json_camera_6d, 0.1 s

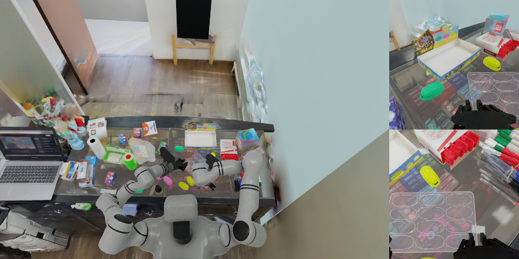R 79 295 1174, 17 39 91, 72 58 -38, 18. L -57 186 1247, 50 -5 86, 72 58 -38, 19. Camera 1156, 3 -57 -82
{"right": {"position": [0.079, 0.295, 1.174], "rotation": [0.671, -0.719, 0.181, 0.722, 0.578, -0.380], "gripper": 0.018}, "left": {"position": [-0.057, 0.186, 1.247], "rotation": [0.485, -0.810, -0.328, 0.716, 0.584, -0.383], "gripper": 0.019}}

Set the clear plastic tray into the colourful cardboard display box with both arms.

{"right": {"position": [0.078, 0.299, 1.180], "rotation": [0.671, -0.718, 0.183, 0.722, 0.577, -0.382], "gripper": 0.018}, "left": {"position": [-0.057, 0.189, 1.251], "rotation": [0.483, -0.813, -0.326, 0.717, 0.581, -0.385], "gripper": 0.018}}
